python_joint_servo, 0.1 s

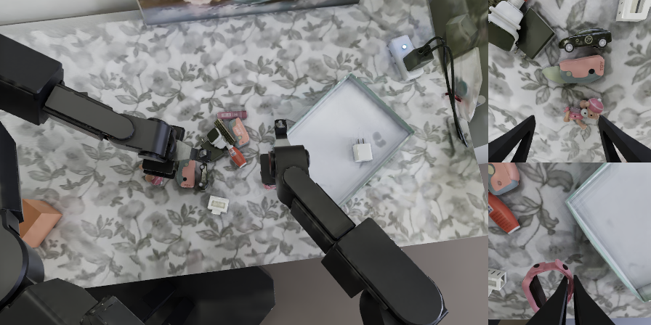R joints -75 14 103 -89 -86 -32 70, 428 -7 82, 0 0 -100, 70 -71 0, 6. L joints 68 -57 -100 124 66 12 -74, 286 218 102, 0 1 -100, -87 -50 0, 70. Camera 277 -22 947, 13 11 -99, 65 -76 0
right.servo_j([-1.306, 0.251, 1.792, -1.548, -1.503, -0.561, 1.229])
right.gripper.move(0.006)
left.servo_j([1.187, -0.987, -1.752, 2.167, 1.156, 0.204, -1.291])
left.gripper.move(0.070)

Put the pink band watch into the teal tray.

right.servo_j([-1.320, 0.335, 1.777, -1.421, -1.515, -0.426, 1.216])
right.gripper.move(0.000)
left.servo_j([1.164, -0.888, -1.686, 2.093, 1.240, 0.459, -1.318])
